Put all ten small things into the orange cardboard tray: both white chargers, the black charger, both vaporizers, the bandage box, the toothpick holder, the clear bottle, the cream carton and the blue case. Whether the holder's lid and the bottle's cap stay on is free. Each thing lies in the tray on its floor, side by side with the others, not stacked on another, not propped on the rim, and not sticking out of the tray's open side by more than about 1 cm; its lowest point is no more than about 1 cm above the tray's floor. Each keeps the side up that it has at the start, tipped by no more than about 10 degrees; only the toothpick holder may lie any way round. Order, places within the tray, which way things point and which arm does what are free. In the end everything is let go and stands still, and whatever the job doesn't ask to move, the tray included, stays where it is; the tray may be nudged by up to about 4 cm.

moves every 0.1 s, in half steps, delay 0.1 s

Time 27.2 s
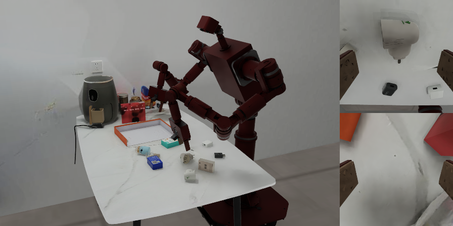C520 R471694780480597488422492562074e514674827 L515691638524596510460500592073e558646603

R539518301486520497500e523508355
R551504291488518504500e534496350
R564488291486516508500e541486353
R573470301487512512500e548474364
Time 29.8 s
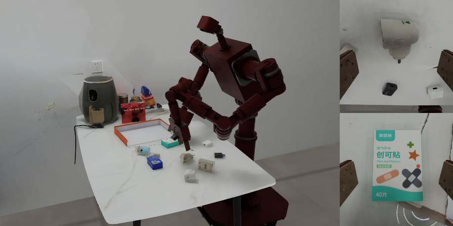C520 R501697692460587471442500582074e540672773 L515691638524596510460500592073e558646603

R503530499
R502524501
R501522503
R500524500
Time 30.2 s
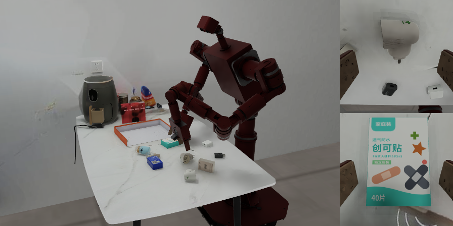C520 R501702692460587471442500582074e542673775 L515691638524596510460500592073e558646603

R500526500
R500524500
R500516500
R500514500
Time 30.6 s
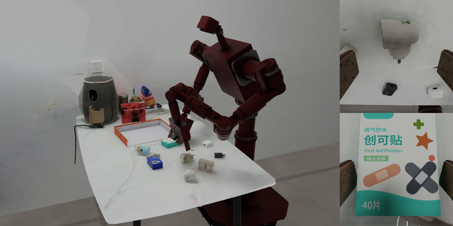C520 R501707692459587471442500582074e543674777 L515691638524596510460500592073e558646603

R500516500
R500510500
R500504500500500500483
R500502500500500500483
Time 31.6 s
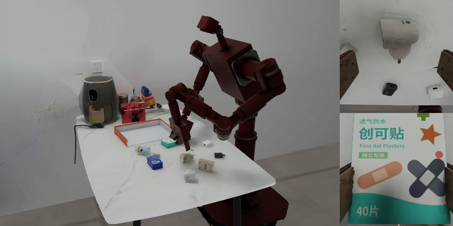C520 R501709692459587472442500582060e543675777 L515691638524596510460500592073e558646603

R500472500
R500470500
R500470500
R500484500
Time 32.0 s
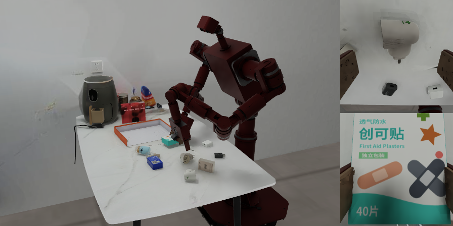C520 R501704693460587472442500582060e543674776 L515691638524596510460500592073e558646603

R500496500
hold
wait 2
R483502505e494500500
R444508520504498500500e476500506
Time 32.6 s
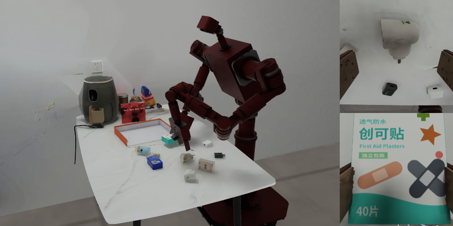C520 R501703693460587471442500582060e541673776 L515691638524596510460500592073e558646603

R393516542508498496500e457498514
R349514562506498496500e440498523
R324506580503498497500e430496530
R314496594498498499500e424492534
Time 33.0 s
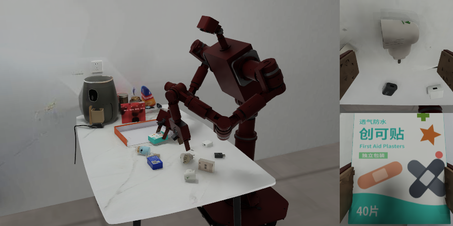C520 R476705703463589474440497580060e532673779 L515691638524596510460500592073e558646603

R320486600496498500500e427488537
R343478598494500504500e434486533
R377476580494500504500e449488528
R426482550495500502500e468490518
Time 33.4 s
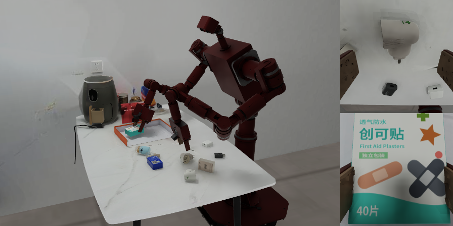C520 R442702723462588471438499579060e519671785 L515691638524596510460500592073e558646603

R472490519e488496509
R495498502
hold
hold
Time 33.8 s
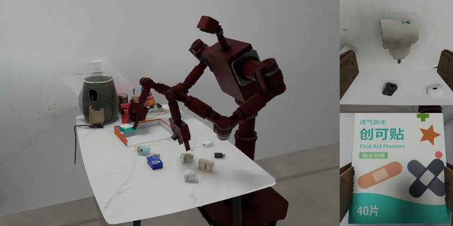C520 R435701727461587470439500579060e515670787 L515691638524596510460500592073e558646603

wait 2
R500512500
R499524502
R500530500
R502526501
R502518501e517506494
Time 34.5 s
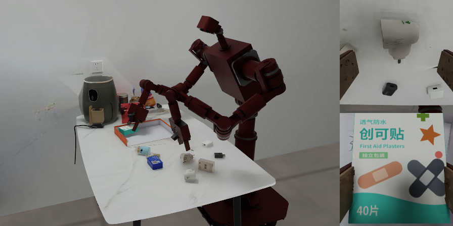C520 R435704727461587469438500579060e516670787 L515691638524596510460500592073e558646603

R500514500e516504491
R501510498
R500508500
R500504500499500502514
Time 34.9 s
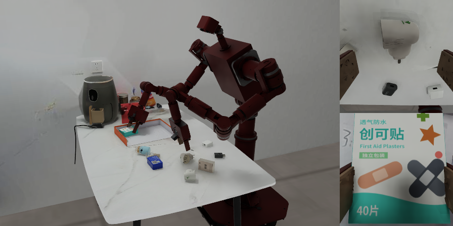C520 R435707727461587469438500579060e518671787 L515691638524596510460500592073e558646603

R502502501499500502514
R502500501500500500505
hold
hold
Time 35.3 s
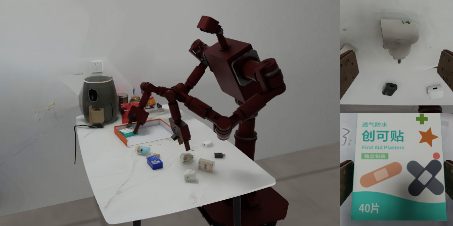C520 R435708727460586469438500579074e519671787 L515691638524596510460500592073e558646603

hold
R500490500
R500476500
R500470500
R498470499
R498478499
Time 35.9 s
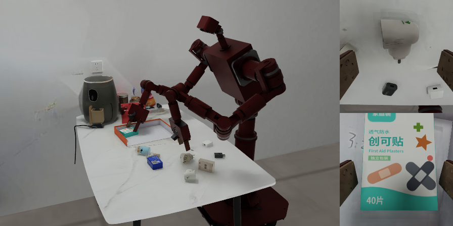C520 R435704727461587469438500578074e518670786 L515691638524596510460500592073e558646603

R500478500
R500474500e499492485
R500482500e501494485
R501494498
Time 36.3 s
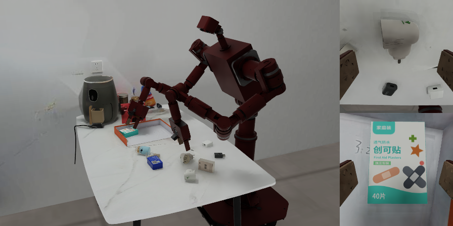C520 R435699727460587469438500579074e517669784 L515691638524596510460500592073e558646603

R500498500
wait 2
L501512503
L500524504
L500528504500502500500
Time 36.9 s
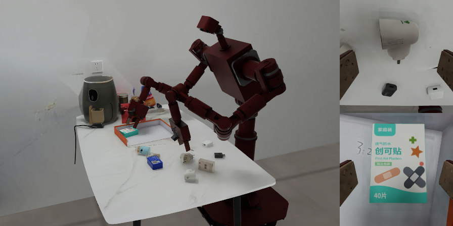C520 R435698727461587469438500579074e517669784 L515692638524596510461500592073e558646603

L501528503
L501526503
L499526502
L500528500
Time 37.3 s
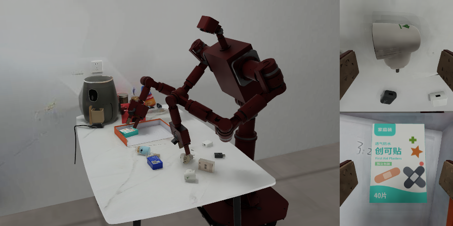C520 R435698727461587469438500579074e517669784 L515698639524596510462500592073e560648604

L500528500
L502528501
L502528501
L500526500
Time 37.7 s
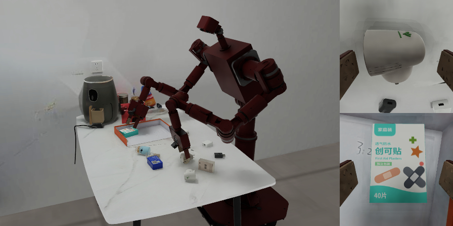C520 R435698727461587469438500579074e517669784 L515704640524596510462500592073e561650604

L500524500
L501522498
L501520498
L500518500
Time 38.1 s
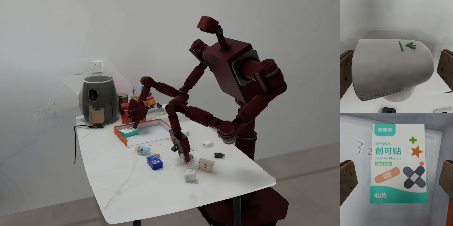C520 R435698727461587469438500579074e517669784 L515708640524596510462500592073e562652605

L500512500
L500504500499502502471
L500500500499502502471
L500500500500500500489
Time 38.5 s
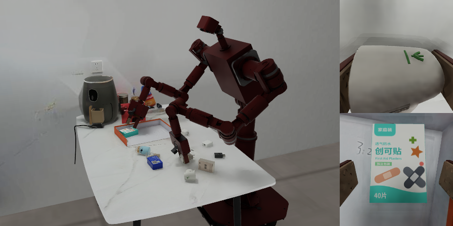C520 R435698727461587469438500579074e517669784 L515710639524597510462500592056e563652605

L500500500500500500489
L500500500500500500490
L500488500
L500476500
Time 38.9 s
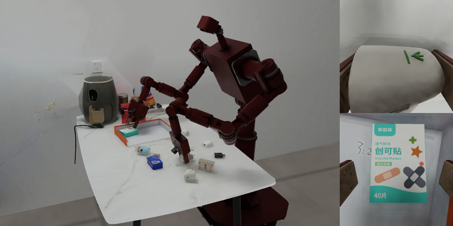C520 R435698727461587469438500579074e517669784 L516710639524597510462500593055e562652605

L500472500
L500472500
L500472500
L500482500
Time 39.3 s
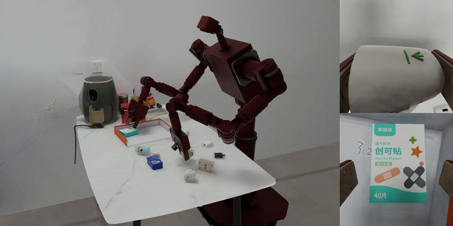C520 R435698727461587469438500579074e517669784 L516705639524597509463500593055e561651604

L500494500
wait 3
L499500502500502500490e499500504
L500502511500512500490e495500509
L502504524499526502490e492500516
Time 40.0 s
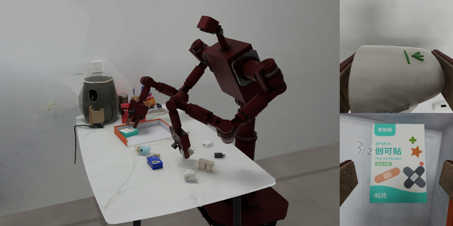C520 R435698727461587469438500579074e517669784 L516703640524597509464500593055e561650605

L503506537501538503490e488502526
L504506548501546503490e486502533
L505506557500556504490e484500539
L508504565500564504490e482500544
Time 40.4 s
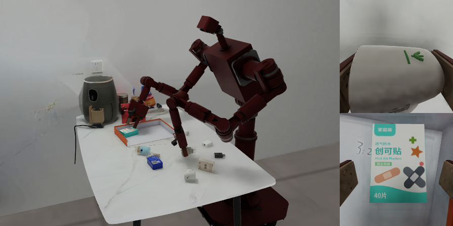C520 R435698727461587469438500579074e517669784 L516704648524597503494499600055e558650610

L511504570500570504490e481500551
L512504572501574503490e482500555
L513502575499578502490e483498558
L514500578499580502490e484496560
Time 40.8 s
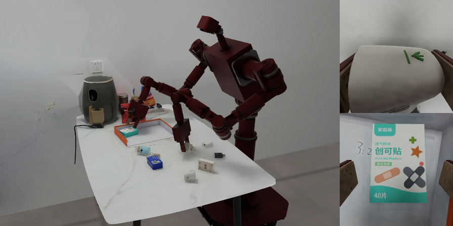C520 R435698727461587469438500579074e517669784 L518705662520598492546498589055e554650621

L517498576499580502490e487496559
L517496575497578501490e489496560
L518494573497576501490e489494558
L519492569497572501490e493494555
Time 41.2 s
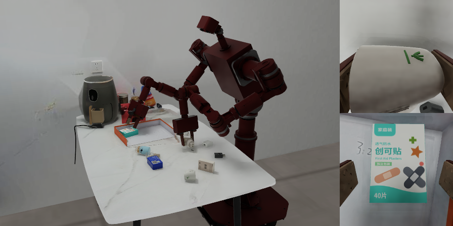C520 R435698727461587469438500579074e517669784 L522705678511598481588500547055e551649633

L518492562496566500490e494492551
L517492557496558500490e495492549
L514494548496550499490e497494542
L511494538496542499490e498494533
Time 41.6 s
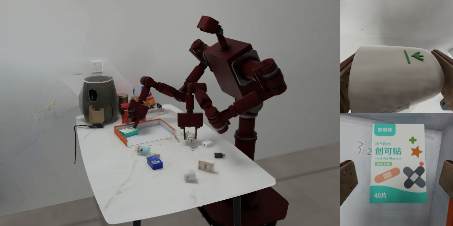C520 R435698727461587469438500579074e517669784 L526703690501597476600500502055e550648643

L510494529496530500490e499496525
L506496517497516501490e501498515
L502498507e500500504
hold
